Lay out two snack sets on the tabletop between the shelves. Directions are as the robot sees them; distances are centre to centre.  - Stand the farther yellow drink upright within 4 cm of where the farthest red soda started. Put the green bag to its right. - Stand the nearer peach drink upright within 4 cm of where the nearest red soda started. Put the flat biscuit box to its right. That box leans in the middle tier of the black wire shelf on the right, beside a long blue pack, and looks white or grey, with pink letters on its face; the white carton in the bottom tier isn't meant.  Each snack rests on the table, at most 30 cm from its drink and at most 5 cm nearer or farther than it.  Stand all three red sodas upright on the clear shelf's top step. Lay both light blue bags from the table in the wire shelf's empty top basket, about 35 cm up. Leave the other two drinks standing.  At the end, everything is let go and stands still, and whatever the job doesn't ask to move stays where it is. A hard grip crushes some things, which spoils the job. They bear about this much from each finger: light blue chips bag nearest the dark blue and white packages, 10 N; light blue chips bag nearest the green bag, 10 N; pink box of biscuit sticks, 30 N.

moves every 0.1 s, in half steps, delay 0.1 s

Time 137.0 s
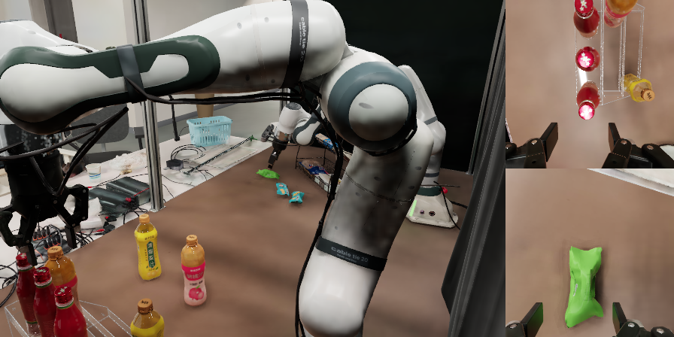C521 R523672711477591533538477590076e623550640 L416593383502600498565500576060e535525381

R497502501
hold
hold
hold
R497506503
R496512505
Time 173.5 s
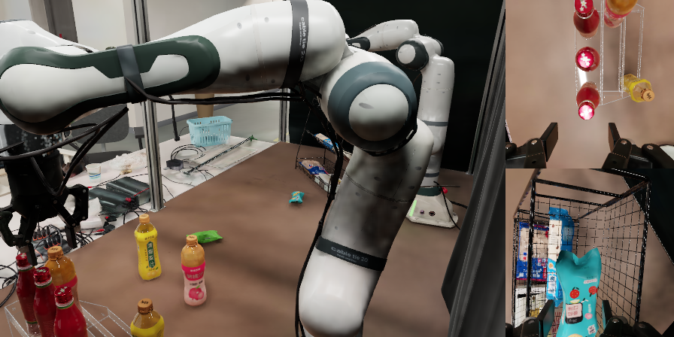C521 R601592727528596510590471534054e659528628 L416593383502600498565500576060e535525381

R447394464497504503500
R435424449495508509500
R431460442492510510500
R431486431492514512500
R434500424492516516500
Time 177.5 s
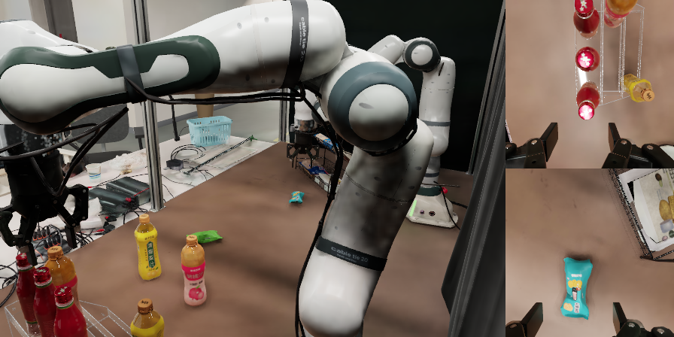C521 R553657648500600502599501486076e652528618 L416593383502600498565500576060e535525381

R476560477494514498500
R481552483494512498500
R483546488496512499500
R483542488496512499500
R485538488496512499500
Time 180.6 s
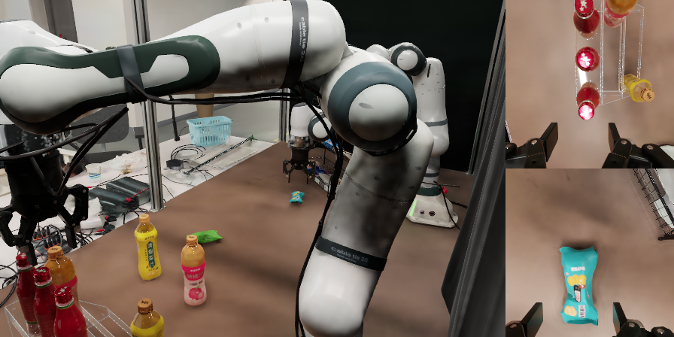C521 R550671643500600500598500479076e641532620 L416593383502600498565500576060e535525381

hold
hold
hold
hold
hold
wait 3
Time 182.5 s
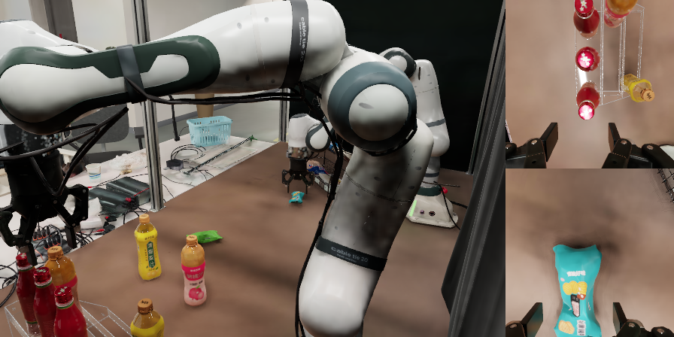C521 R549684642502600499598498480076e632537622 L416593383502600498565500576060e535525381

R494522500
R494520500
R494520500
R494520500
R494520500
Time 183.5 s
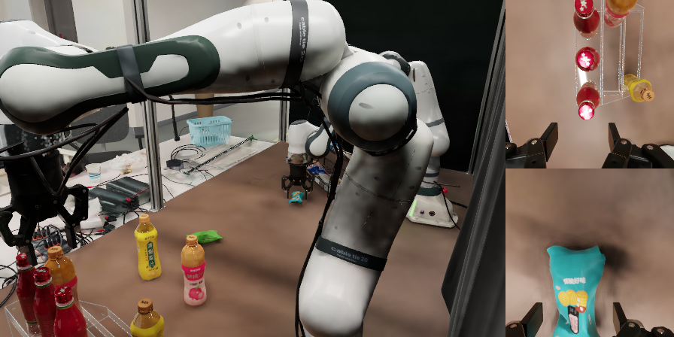C521 R549690642502600499598498480076e628540623 L416593383502600498565500576060e535525381

R494500500
hold
hold
hold
R503502499
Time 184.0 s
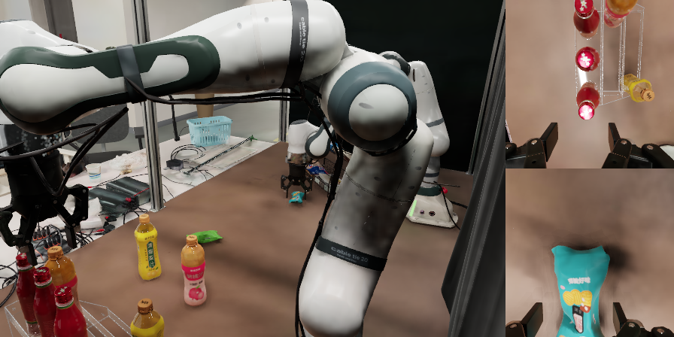C521 R548689642500600500598500480076e628540623 L416593383502600498565500576060e535525381

R503502499
R504500499
R504500499
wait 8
R500498500500500500461
R500496500500500500461
R500496500500500500462
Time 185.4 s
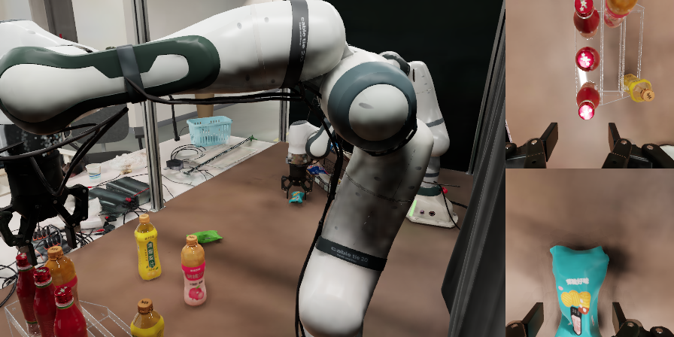C521 R548690642500600500598500480058e628540623 L416593383502600498565500576060e535525381

R500496500500500500479
R500496500500500500494
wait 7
R501474498
R501452498
R503414499
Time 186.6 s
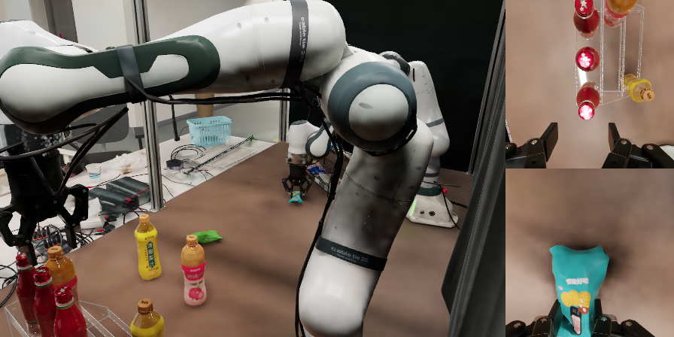C521 R548689642500600500598500480037e630539622 L416593383502600498565500576060e535525381

R503384499
R503370499
R504368499
R505408498
R503450497
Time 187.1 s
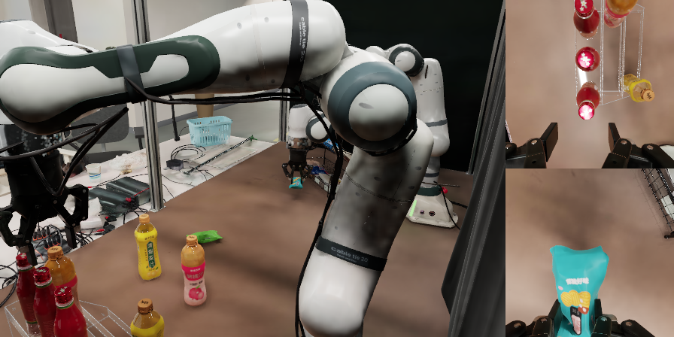C521 R548668642500600500598500480037e640533620 L416593383502600498565500576060e535525381

R503486499
R503506499
R503508499
R500508500
R498506499
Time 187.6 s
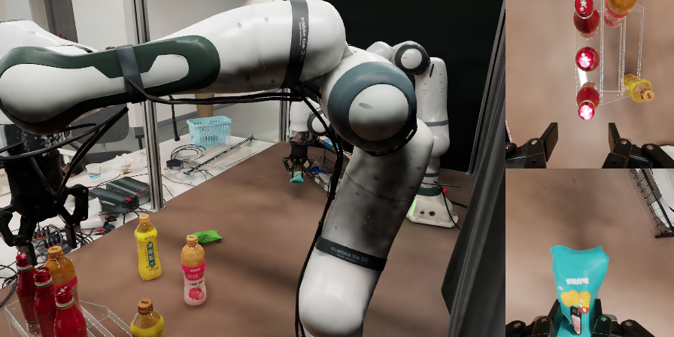C521 R548665642500600500598500480037e644531619 L416593383502600498565500576060e535525381

R498506499
R498506499
R498506499
R498506499
R498506499
R498504499
R497504501
R496502501
R496502501
R496502501
R496502501
R496500501
R496500501
R496500501
R496500501
R496500501
R496500501
R496500501
R505470510501496498500
R514440520501492496500
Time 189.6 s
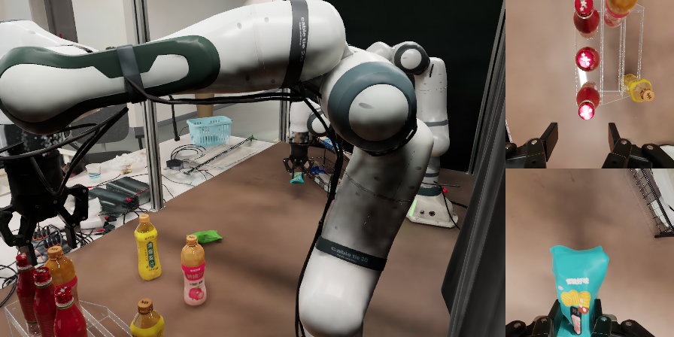C521 R549666642500600500598499481037e645531619 L416593383502600498565500576060e535525381

R525404530500488494500
R538374541503488492500
R547356546503486492500
R552350550503486492500
R556354552505484493500
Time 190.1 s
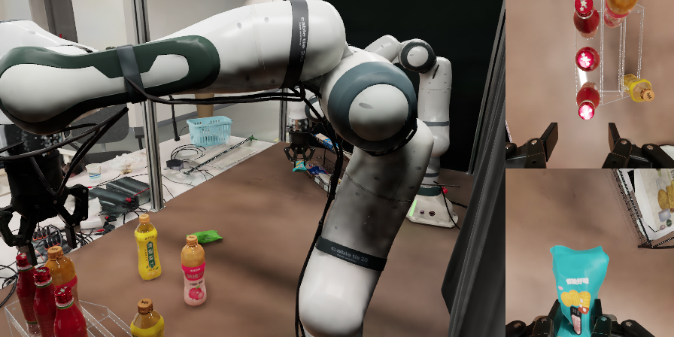C521 R552648646506600498599493489037e652528618 L416593383502600498565500576060e535525381

R555360554506484494500
R555366555506484494500
R553368555507484492500
R552368557507486492500
R552368557507486492500
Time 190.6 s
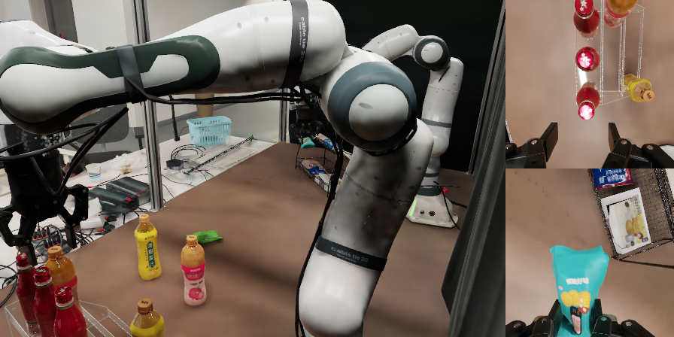C521 R560623653511599498599489500037e663526616 L416593383502600498565500576060e535525381

R552368557508486490500
R551368559508484490500
R553370559508484490500
R555372562507486492500
R566380566507486492500
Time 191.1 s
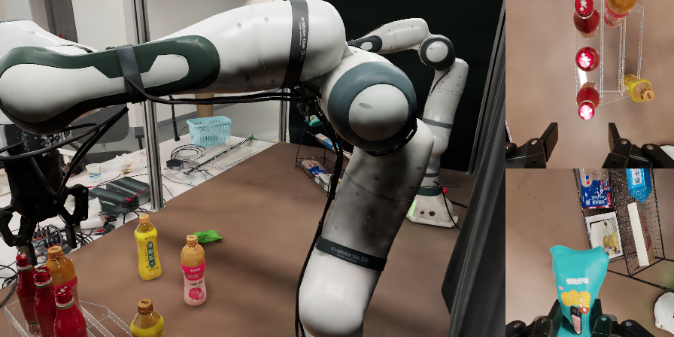C521 R568600660517599500598483510037e668525616 L416593383502600498565500576060e535525381

R576388572507486492500
R587412573507488492500
R592434571507488492500
R588454563509490493500
R591470560509490493500
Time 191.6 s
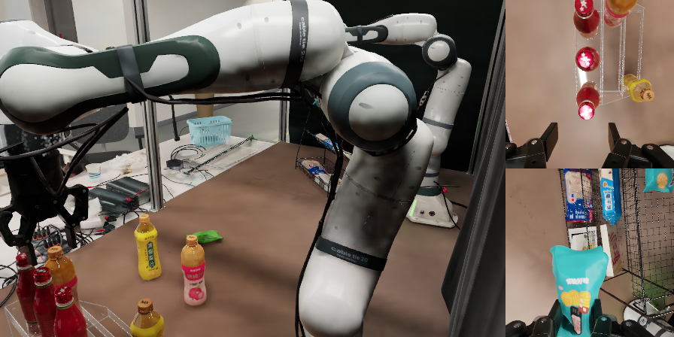C521 R580585670522598502596478519037e671525616 L416593383502600498565500576060e535525381

R596482559507490492500
R595490555506492494500
R601500555506492494500
R607504553506490494500
R604506547506490494500
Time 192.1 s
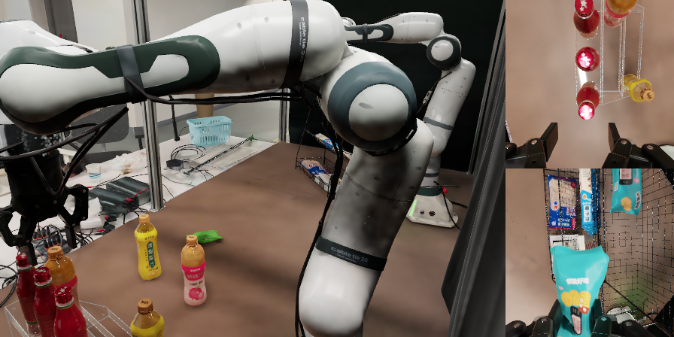C521 R594583680526597504593474525037e677525615 L416593383502600498565500576060e535525381

R603516545508490494500
R599524544508490494500
R577522534508492496500
R560530528509494499500
R549536524508496501500
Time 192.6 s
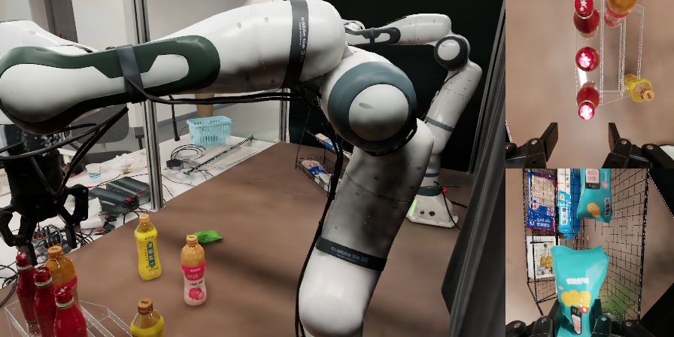C521 R607586686529596504591471529037e683525614 L416593383502600498565500576060e535525381

R538528518508498501500
R534530516508498501500
R533530516510498501500
R531528515509498503500
R529522514509500503500
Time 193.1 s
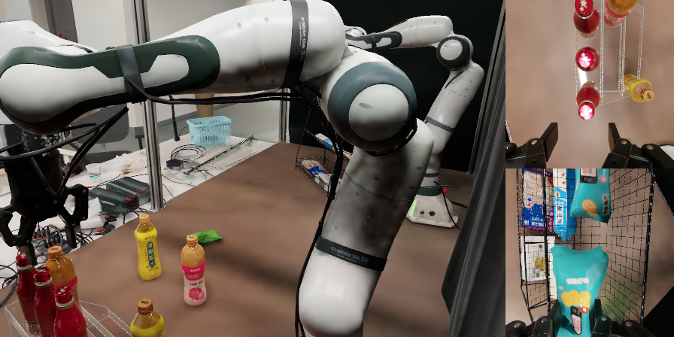C521 R609592687529595505591471530037e685526613 L416593383502600498565500576060e535525381

R529518513509500503500
R528516512510500501500
R527516514510500501500
R525516513510500501500
R525518513510500501500
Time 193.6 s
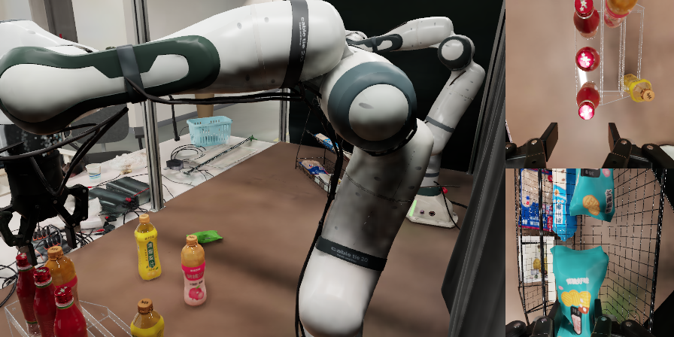C521 R610596687529596505591471531037e686526613 L416593383502600498565500576060e535525381

R525512513508500503500
R525506513509500503500
R523500512509502503500
R523498512509500503500
R524498511510500501500
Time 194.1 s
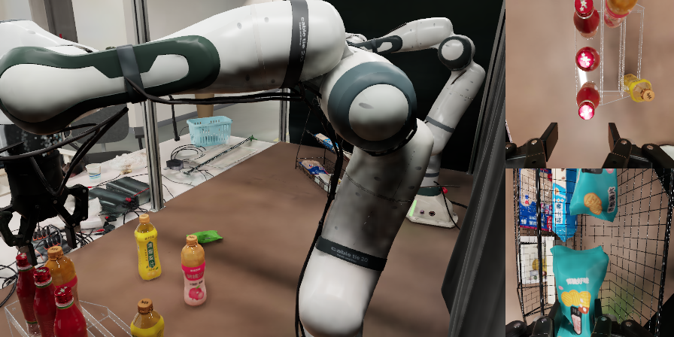C521 R610598687529596505591471531037e686526612 L416593383502600498565500576060e535525381

R524498511510500501500
R521498512510500501500
R521498512510500501500
R521496512510500501500
R521496512510500501500
R521498512510500501500
R521498512510500501500
R521498512510500501500
R521496512509500503500
R521496512509500503500
R519498507508502503500
R517498506506502502500
R514498507506502500500
R513500507506502500500
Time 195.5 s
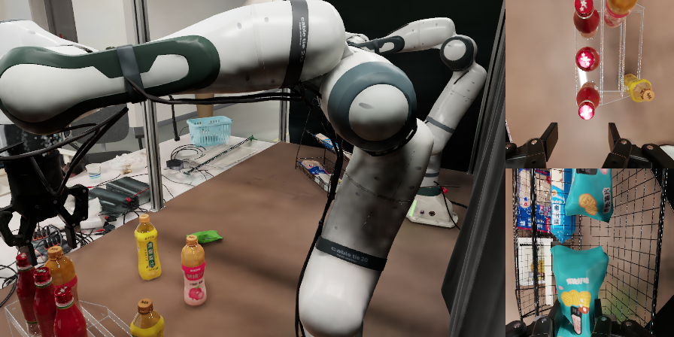C521 R611598687528596506591471530037e688526612 L416593383502600498565500576060e535525381

R513500507
R513500507
R512498508506502500500
R512498508506502500500
R511498506
R509498503
R509500503
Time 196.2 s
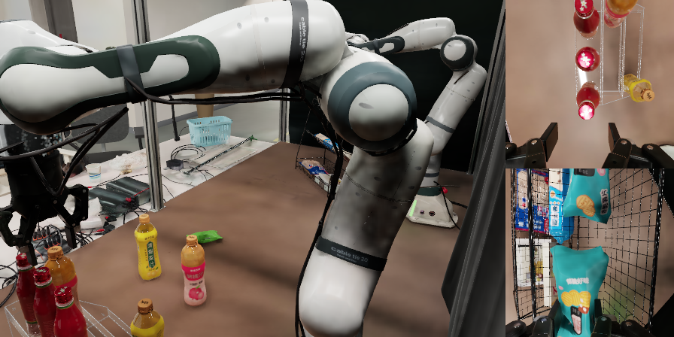C521 R612598688529595507591470530037e688526612 L416593383502600498565500576060e535525381

R508500501
R504500499
hold
hold
hold
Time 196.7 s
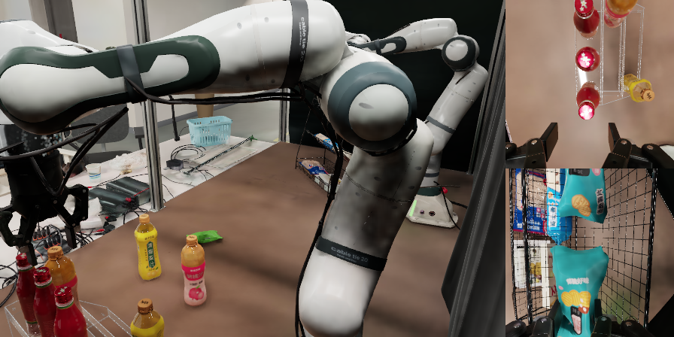C521 R613598688528596508591470530037e689526611 L416593383502600498565500576060e535525381

hold
R502500501502500501517
R500498500500500500517
R500496500500500500517
R500496500
R491468497
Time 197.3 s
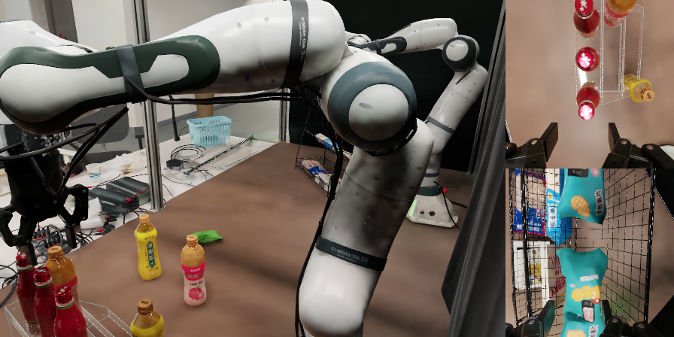C521 R613598688528596508591471529054e689526611 L416593383502600498565500576060e535525381

R483440494
R475402491
R470374489
R499374496492502510500
R528388506489500519500
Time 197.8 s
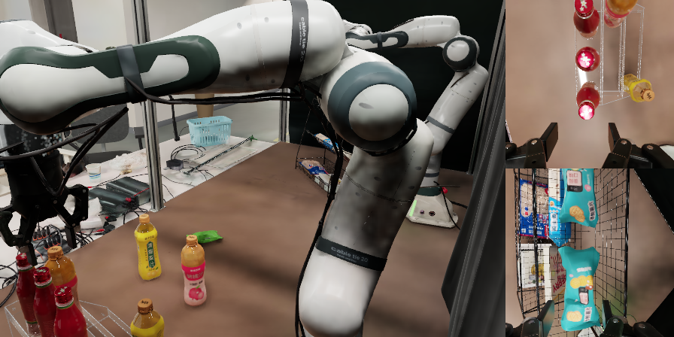C521 R611582688527596511592471527054e691527610 L416593383502600498565500576060e535525381

R555420511484498528500
R573446509479498535500
R575464503478498537500
R575482499478496537500
R573496496480494539500
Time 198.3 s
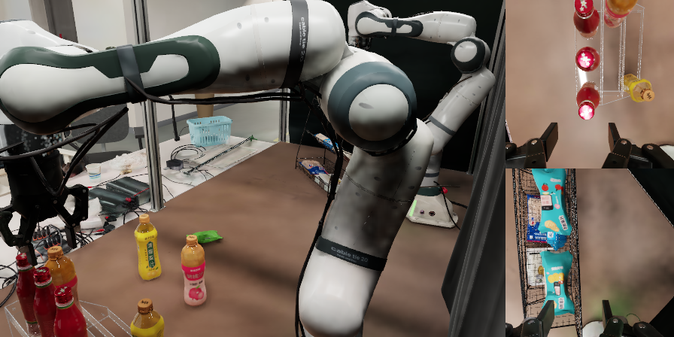C521 R626570693510599506596489526054e699529607 L416593383502600498565500576060e535525381

R558506493482494534500
R541516493482500532470
R528522493482506527470
R515528493477518524471
R511530493474528520488
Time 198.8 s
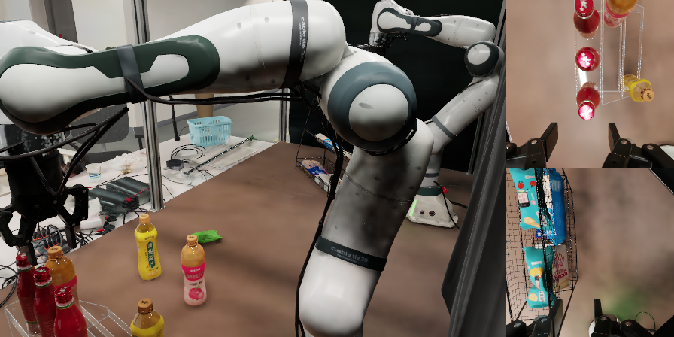C521 R639571695494600498598506521024e709534603 L416593383502600498565500576060e535525381

R506532496472536518500
R501532496472542518500
R496532499471544517500
R496534501471546517500
R493534502471546517500
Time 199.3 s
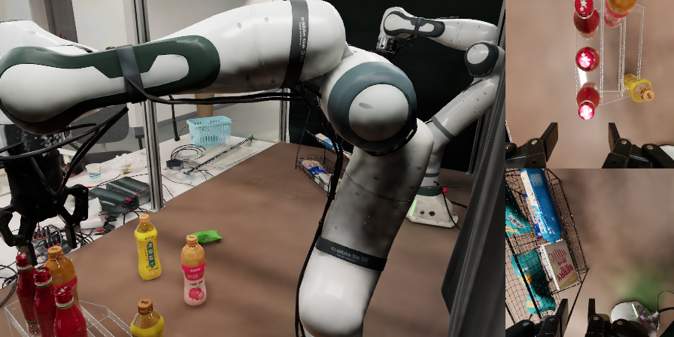C521 R643578695484598487599516494024e710534601 L416593383502600498565500576060e535525381

R490536503471546515500
R488536504469546515500
R487536506469546515500
R487536508469546515500
R488536511469546515500
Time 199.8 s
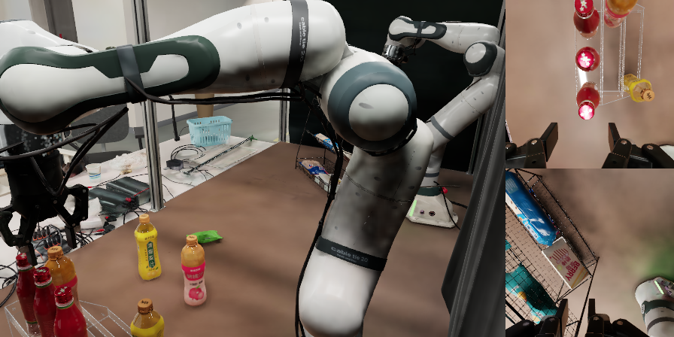C521 R646585694472594479591519463024e710535599 L416593383502600498565500576060e535525381

R488536511469546515500
R490536511471548515500
R490536511471548515500
R490534511471548515500
R488534511471548515500
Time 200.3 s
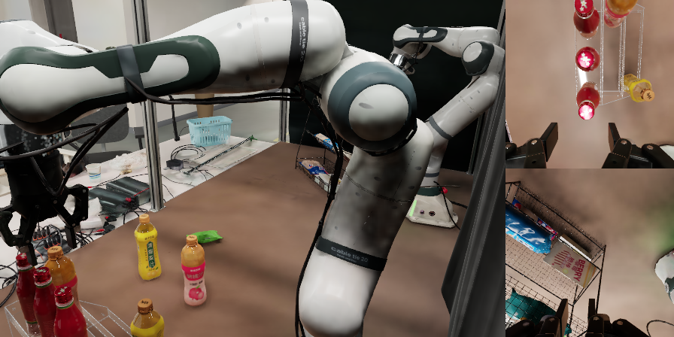C521 R647593695459588475574517435024e709535597 L416593383502600498565500576060e535525381

R487534512471548515500
R485534514471548515500
R485534514471548517500
R483534513471548517500
R481534512471548515500
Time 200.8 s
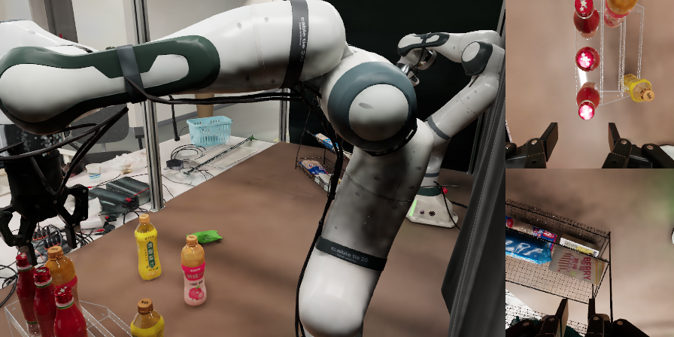C521 R647601695445580477551510414024e708535594 L416593383502600498565500576060e535525381

R477534511473544516500
R475534510475542517500
R460544505480528521500
R449554501482518526500
R453544502488510523500
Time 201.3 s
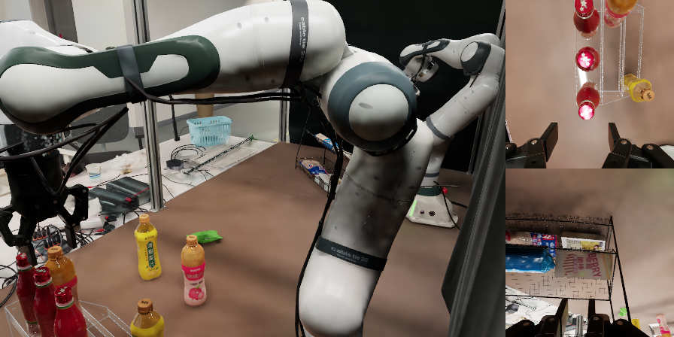C521 R643610694435573480531501405024e707535592 L416593383502600498565500576060e535525381

R442544501489506524500
R430540501491502526500
R423538500493500527500
R418542498493500527500
R416544498493502527500
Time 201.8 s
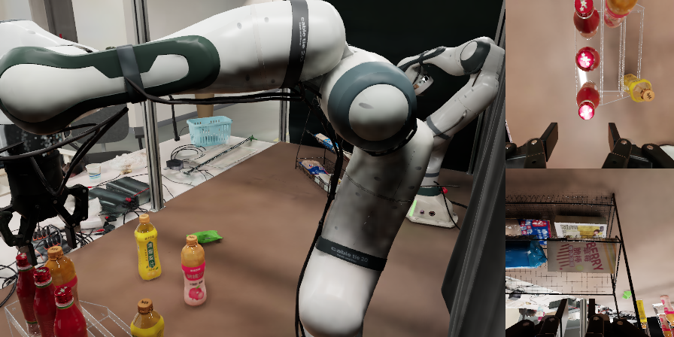C521 R631619689425562477530500404024e708534595 L416593383502600498565500576060e535525381

R422542500493502527500
R423542500495502520500
R430538505497502514500
R437534510499502510500
R445528510497502508500
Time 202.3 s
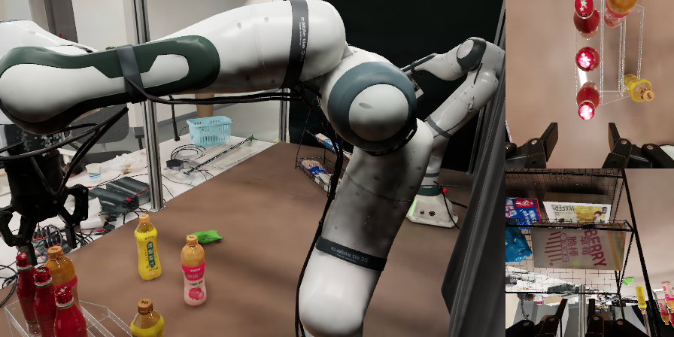C521 R618627685420554474530500405024e708533602 L416593383502600498565500576060e535525381

R460520516498504506500
R468516518501504504500
R472512520501504504500
R472510520501504504500
R472510520501504504500
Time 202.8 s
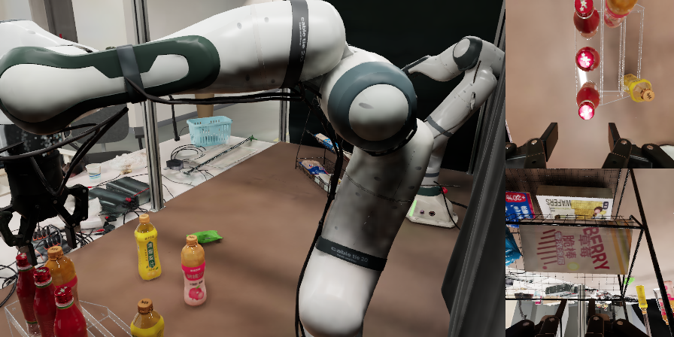C521 R613631683419553474530499405024e706532606 L416593383502600498565500576060e535525381

R472510520501504504500
R472512520
R472512518
R476510519
R482508521
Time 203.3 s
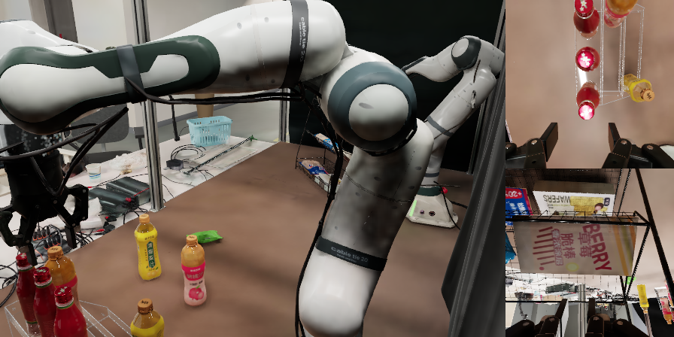C521 R610632682419552474530499405024e705531608 L416593383502600498565500576060e535525381

R486504523
R487502525
R487500525
R487500525
R487500525
R487500525
R487500525
R490502522
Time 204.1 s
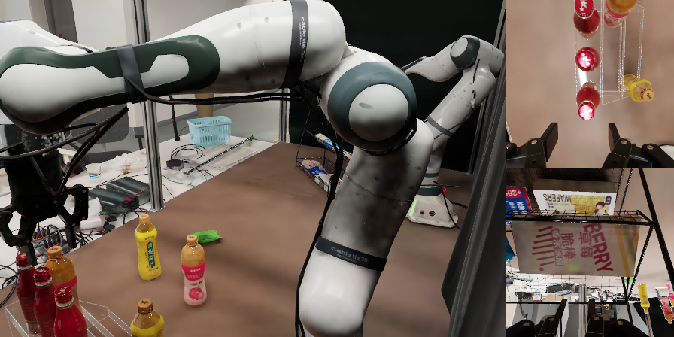C521 R609633683418552475529500404024e704531609 L416593383502600498565500576060e535525381

R493502519
R497500514
R499498508
R499496502
R501492498
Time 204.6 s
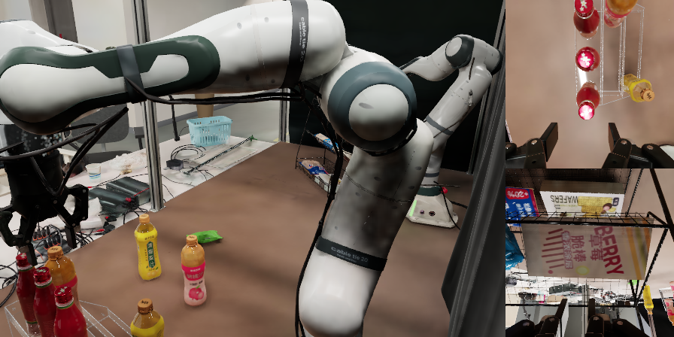C521 R608634686418553476529500404024e701530611 L416593383502600498565500576060e535525381

R499492496
R499492496
R499492496
R499492496
R499492496
R499492496
R499492496
R501492496
R501492496
R501492498
R501492498
R489506496
R475518491
R466532488
R466546488
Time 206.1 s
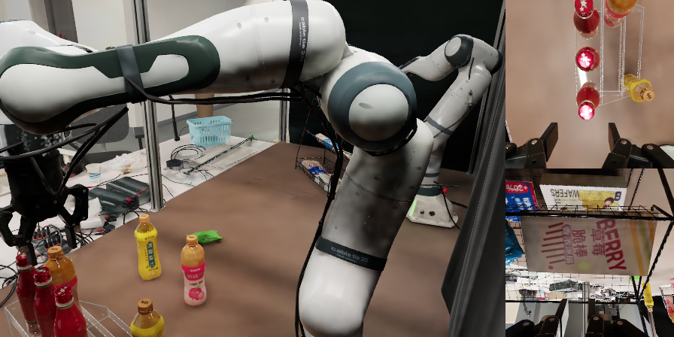C521 R604633685417550475529500404024e700529613 L416593383502600498565500576060e535525381

R476548489
R484548492501502496500
R489544496
R492538497
R499532497
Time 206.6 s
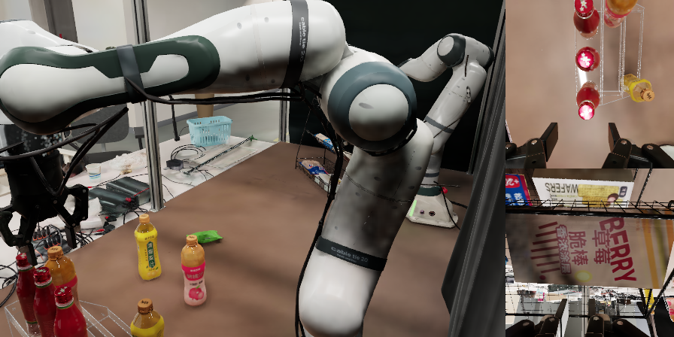C521 R599639684417550476529501404024e696528617 L416593383502600498565500576060e535525381

R507528498
R515526501
R514522503
R516522503
R516524502
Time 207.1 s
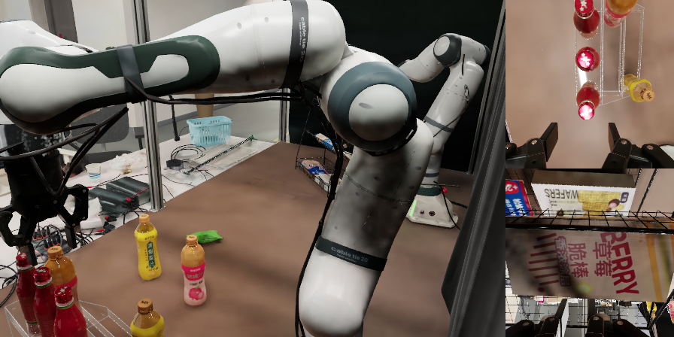C521 R600641684417551476528501404024e693528619 L416593383502600498565500576060e535525381

R515522499
R511518498
R508514496
R506512496
R506510496
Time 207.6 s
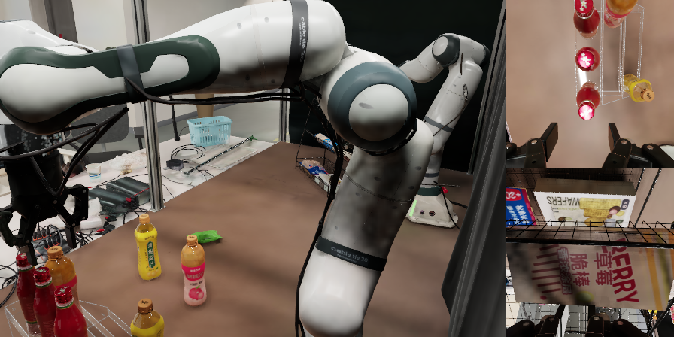C521 R601643685417551477528501404024e693528620 L416593383502600498565500576060e535525381

R506510496
R506510496
R506510496
R506510496
R504510495
R504508495
R504508495
R504508495
R504508495
R504508495
R504508495
R504508495
R504506495
R504506495
R503504497
R505502498
R507498498
R511494500
R515490499
R519486500
R525480502
R528476504
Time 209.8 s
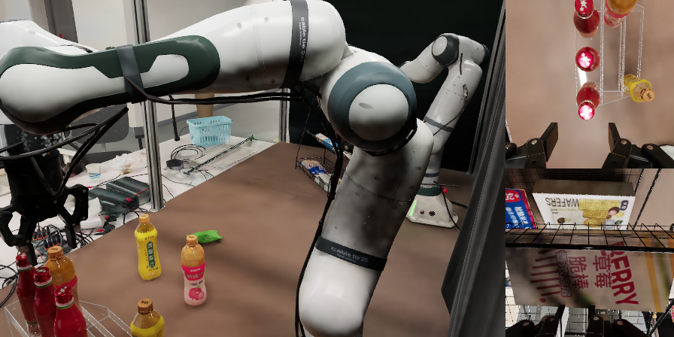C521 R601643684417550477527501404024e693528620 L416593383502600498565500576060e535525381

R534472506499500496500
R538468507501500492500
R539462510502500488500
R540460512505502487500
R542458513506502483500
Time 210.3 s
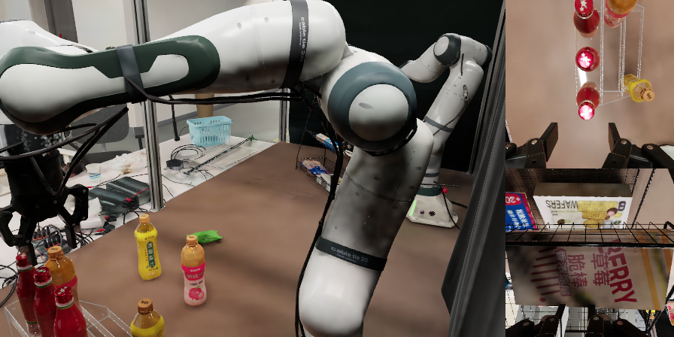C521 R605642685419553475529499404024e695528617 L416593383502600498565500576060e535525381

R543460515509502482500
R545464516509504480500
R545470518510504478500
R545476518510504478500
R545480518510504478500
